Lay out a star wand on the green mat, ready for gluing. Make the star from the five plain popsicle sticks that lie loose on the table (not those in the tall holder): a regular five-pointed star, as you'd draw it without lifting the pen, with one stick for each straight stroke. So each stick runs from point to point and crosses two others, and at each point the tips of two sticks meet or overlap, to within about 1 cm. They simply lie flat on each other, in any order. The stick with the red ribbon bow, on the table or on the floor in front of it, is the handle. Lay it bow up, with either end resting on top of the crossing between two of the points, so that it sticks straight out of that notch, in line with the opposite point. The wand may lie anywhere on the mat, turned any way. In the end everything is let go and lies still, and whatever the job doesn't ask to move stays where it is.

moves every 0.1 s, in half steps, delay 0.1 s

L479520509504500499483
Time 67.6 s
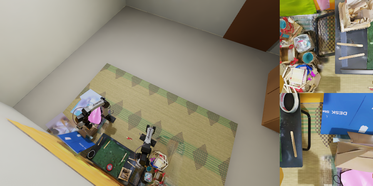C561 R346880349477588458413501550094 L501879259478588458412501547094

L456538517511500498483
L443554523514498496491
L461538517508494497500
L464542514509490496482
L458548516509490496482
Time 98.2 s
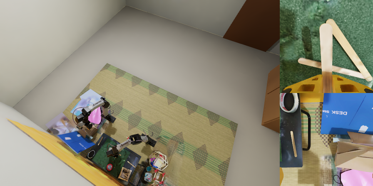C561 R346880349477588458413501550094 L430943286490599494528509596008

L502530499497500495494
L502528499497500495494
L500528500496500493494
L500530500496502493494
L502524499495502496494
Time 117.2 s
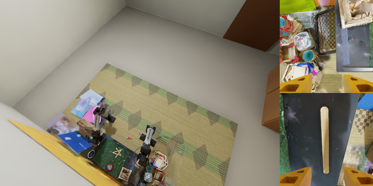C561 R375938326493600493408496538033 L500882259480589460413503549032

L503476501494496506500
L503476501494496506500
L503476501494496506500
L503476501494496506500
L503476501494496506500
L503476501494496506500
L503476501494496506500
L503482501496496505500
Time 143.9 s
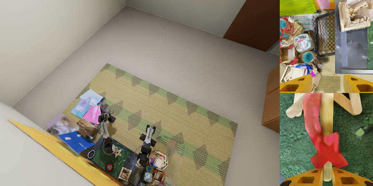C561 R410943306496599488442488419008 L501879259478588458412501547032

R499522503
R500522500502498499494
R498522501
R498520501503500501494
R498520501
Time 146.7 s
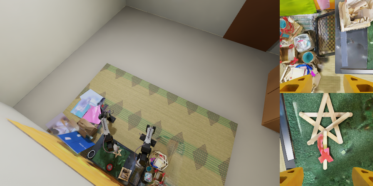C561 R424922300510596475443486419050 L501879259478588458412501547032

R513490498500500493500
R513488498500498493500
R511486498500498493500
R512486497498498494500
R511486498498498494500
R511486498
R511486498
R511486498498498494500
R511486498
R511486498
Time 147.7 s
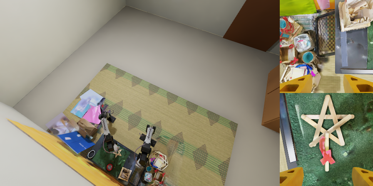C561 R424922300512596476442487419050 L501879259478588458412501547032

R508486497
R506490498
R503492498
R502492499
R502494499
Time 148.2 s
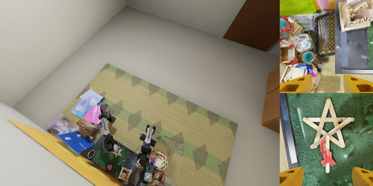C561 R425921300513596476442488419050 L501879259478588458412501547032

R502494499
R502494499
R502494499
R502494499
R502494499
R502496499
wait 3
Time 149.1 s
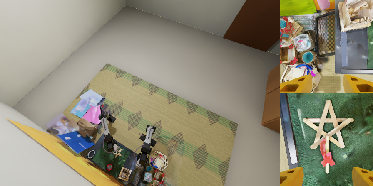C561 R425921299513596476442488419050 L501879259478588458412501547032

hold
hold
hold
hold
hold
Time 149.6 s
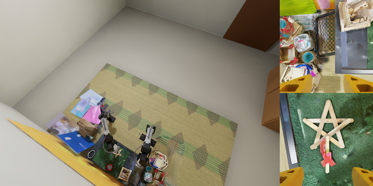C561 R425921299514596476442488419050 L501879259478588458412501547032

hold
hold
hold
hold
hold
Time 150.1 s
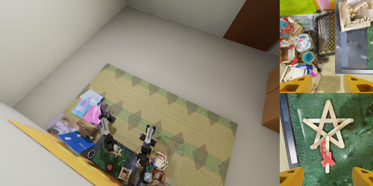C561 R425921299514596476442488419050 L501879259478588458412501547032

done
